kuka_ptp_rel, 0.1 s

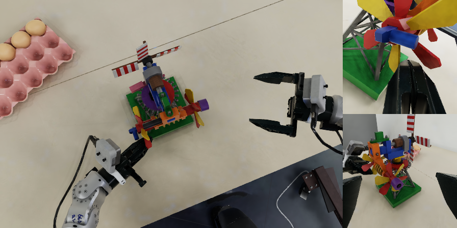R joints -15 -84 24 2 83 -20 53, 288 -171 195, 49 87 -5, 87 -49 -1, 81. L joints -41 51 -55 14 -74 -11 -36, 307 48 77, 42 -90 -8, -83 -42 37, 0. Camera 141 53 829, 26 -9 -96, -33 -94 0

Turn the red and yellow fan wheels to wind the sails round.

R: GRIP(81.8)
L: PTP_REL {A1 -0.58, A2 -0.62, A3 -0.04, A4 1.21, A5 -0.01, A6 0.17, A7 -0.53}
